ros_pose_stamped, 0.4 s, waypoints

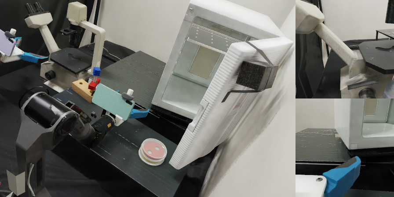R 498 -302 201, 99 -10 -4, -10 -99 3, 136. L 532 246 188, 99 -6 -8, -6 -100 -6, 136. Camera -268 -525 775, 81 18 -56, 39 -87 29
right_pose: {position: {x: 0.4979, y: -0.3021, z: 0.2006}, orientation: {x: 0.721, y: -0.028, z: 0.691, w: 0.045}}
right_gripper: {position: 0.1362}
left_pose: {position: {x: 0.5316, y: 0.2462, z: 0.1880}, orientation: {x: -0.735, y: 0.044, z: -0.677, w: 0.001}}
left_gripper: {position: 0.1362}

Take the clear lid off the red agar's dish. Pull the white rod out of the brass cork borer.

right_pose: {position: {x: 0.5061, y: -0.2938, z: 0.1916}, orientation: {x: 0.755, y: -0.034, z: 0.655, w: 0.016}}
right_gripper: {position: 0.1319}
left_pose: {position: {x: 0.5220, y: 0.2186, z: 0.1953}, orientation: {x: -0.730, y: 0.061, z: -0.680, w: -0.024}}
left_gripper: {position: 0.1249}
